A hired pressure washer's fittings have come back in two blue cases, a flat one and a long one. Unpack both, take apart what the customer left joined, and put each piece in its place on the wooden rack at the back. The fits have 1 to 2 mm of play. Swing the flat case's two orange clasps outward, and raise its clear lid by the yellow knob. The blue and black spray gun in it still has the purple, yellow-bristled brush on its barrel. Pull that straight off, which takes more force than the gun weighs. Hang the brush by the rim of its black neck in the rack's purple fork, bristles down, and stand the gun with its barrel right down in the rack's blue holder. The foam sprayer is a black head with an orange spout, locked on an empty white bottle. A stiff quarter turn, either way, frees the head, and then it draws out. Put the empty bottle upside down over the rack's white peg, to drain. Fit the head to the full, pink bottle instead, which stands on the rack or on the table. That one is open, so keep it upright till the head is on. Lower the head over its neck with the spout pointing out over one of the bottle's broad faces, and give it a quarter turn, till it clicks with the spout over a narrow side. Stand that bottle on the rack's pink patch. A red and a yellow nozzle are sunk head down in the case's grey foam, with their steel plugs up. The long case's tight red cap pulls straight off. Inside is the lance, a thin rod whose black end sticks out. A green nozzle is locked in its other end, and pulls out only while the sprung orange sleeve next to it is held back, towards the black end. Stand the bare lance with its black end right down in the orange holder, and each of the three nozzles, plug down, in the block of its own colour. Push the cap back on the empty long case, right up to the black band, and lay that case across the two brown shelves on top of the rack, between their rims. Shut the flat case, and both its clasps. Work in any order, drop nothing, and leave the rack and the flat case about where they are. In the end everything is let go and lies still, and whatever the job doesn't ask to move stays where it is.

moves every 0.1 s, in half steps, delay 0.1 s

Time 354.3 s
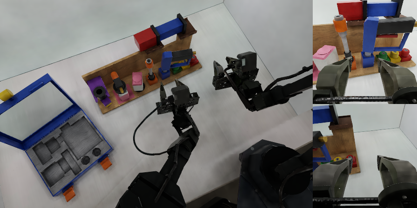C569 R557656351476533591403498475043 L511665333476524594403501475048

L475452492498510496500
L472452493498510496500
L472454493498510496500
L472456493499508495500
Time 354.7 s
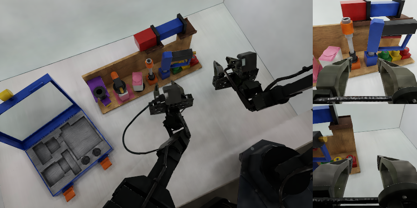C569 R557656351476533591403498475043 L507663331482529594402503481048

L470456491500506496500
L470458491499504497500
L467458492499504497500
L469458493500504496500
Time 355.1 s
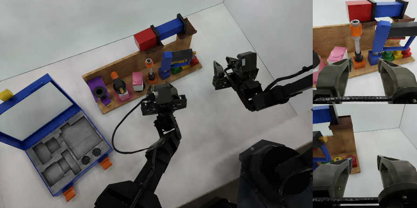C569 R557656351476533591403498475043 L502660329487534593401506484048

L467460492499504495500
L475462495
L475460495501502498500
L475464492501502498500
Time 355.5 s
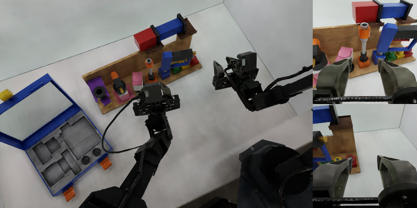C569 R557656351476533591403498475043 L497658327489537592401508485048

L470462491502502497500
L465464493500502496500
L465462493
L466462491501502498500
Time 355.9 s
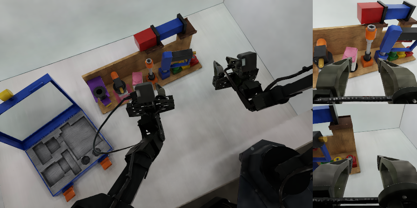C569 R557656351476533591403498475043 L492656325492540591402511486048

L467462492501502498500
L478468494
L478470494501500498500
L475468495
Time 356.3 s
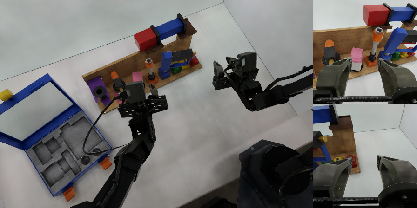C569 R557656351476533591403498475043 L488654324493542590402513486048

L467466492501500498500
L463466492501498498500
L463466492501498498500
L466468491501500498500
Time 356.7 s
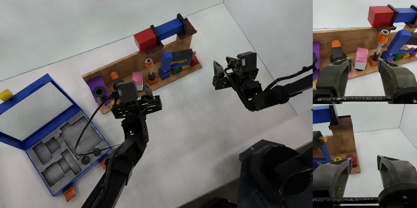C569 R557656351476533591403498475043 L483651322493545589402515485048

L466468491501500498500
L475472495
L476474493502500501500
L475472492502500501500
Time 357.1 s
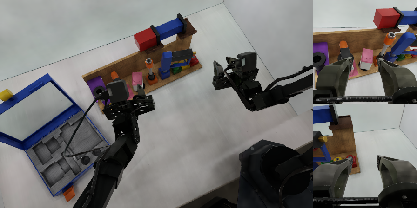C569 R557656351476533591403498475043 L478650321494546588403517485048

L467470492501498498500
L465470493
L463470492501498498500
L466470491
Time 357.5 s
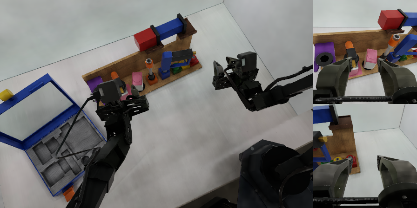C569 R557656351476533591403498475043 L474648319494548587403518483048

L466470491503498499500
L474476494
L476476493502498501500
L474474494
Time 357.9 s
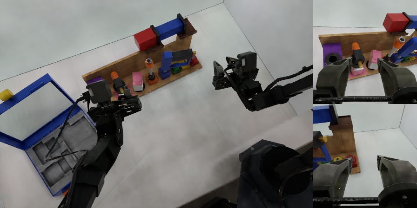C569 R557656351476533591403498475043 L469646318494549587404520482048

L467472492500496500500
L464472490
L464472490503496499500
L464474490502496501500
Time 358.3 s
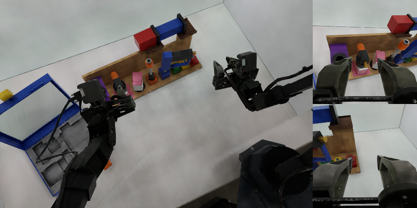C569 R557656351476533591403498475043 L464644316493551586404521479048

L466474491502498501500
L476478493
L474478494502498501500
L472476493
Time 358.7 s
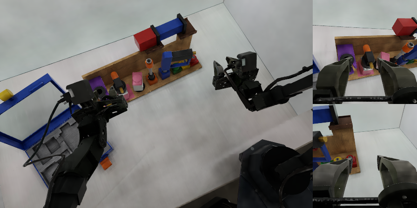C569 R557656351476533591403498475043 L459642315492552585405522478048

L467474492502496501500
L464474490501496503500
L466474491502496501500
L464474490501496503500
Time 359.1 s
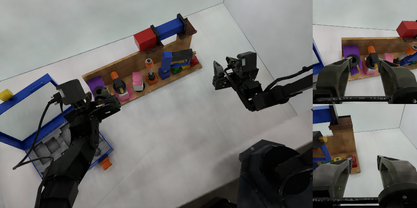C569 R557656351476533591403498475043 L455640313491554584406523475048

L463474492501496503500
L474480494
L475478495502498501500
L474476494502498501500
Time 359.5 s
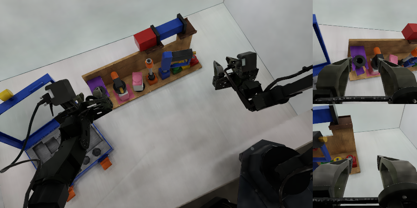C569 R557656351476533591403498475043 L450639312489555583407523472048

L466474494502496504500
L462472494502496504500
L464472495501496503500
L464470495501496503500
